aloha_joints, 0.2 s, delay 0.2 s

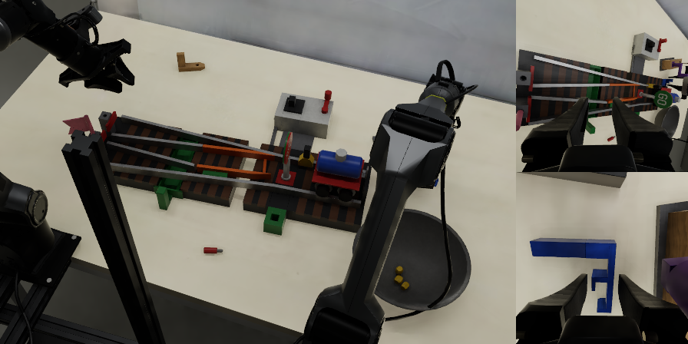R joints -7 133 -98 2 60 -110, 450 -314 27, 0 0 -100, 96 27 0, 35. L joints 13 76 -53 -37 60 9, 291 247 207, 40 -43 -81, 28 -78 56, 28. Camera -360 -317 960, 57 25 -78, 40 -92 0
[0.221, 1.334, -0.934, -0.650, 1.048, 0.149, 0.28, -0.127, 2.328, -1.717, 0.027, 1.049, -1.917, 0.35]

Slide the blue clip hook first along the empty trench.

[0.221, 1.334, -0.934, -0.650, 1.048, 0.149, 0.28, -0.126, 2.344, -1.682, 0.027, 0.986, -1.915, 0.35]
